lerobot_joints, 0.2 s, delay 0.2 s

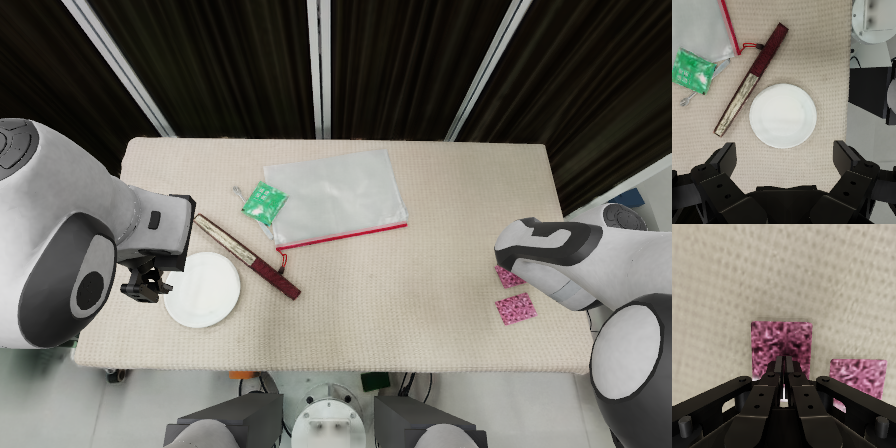R joints -9 16 -16 -146 12 162 -9, 401 -462 35, 1 -2 -100, -95 -31 0, 1. L joints -1 -41 0 -153 1 113 45, 337 249 317, 3 1 -100, -100 2 -3, 85. Camera 187 -7 874, 36 -1 -93, 2 -100 1
{"right_j1.pos": -8.8, "right_j2.pos": 15.8, "right_j3.pos": -16.2, "right_j4.pos": -146.3, "right_j5.pos": 12.2, "right_j6.pos": 162.0, "right_j7.pos": -9.3, "right_grip.pos": 2, "left_j1.pos": -0.7, "left_j2.pos": -41.1, "left_j3.pos": 0.4, "left_j4.pos": -152.6, "left_j5.pos": 1.1, "left_j6.pos": 113.0, "left_j7.pos": 45.2, "left_grip.pos": 100}

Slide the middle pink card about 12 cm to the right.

{"right_j1.pos": -9.2, "right_j2.pos": 17.0, "right_j3.pos": -15.5, "right_j4.pos": -144.8, "right_j5.pos": 13.9, "right_j6.pos": 160.6, "right_j7.pos": -9.0, "right_grip.pos": 0, "left_j1.pos": -0.7, "left_j2.pos": -41.1, "left_j3.pos": 0.4, "left_j4.pos": -152.6, "left_j5.pos": 1.1, "left_j6.pos": 113.0, "left_j7.pos": 45.2, "left_grip.pos": 100}
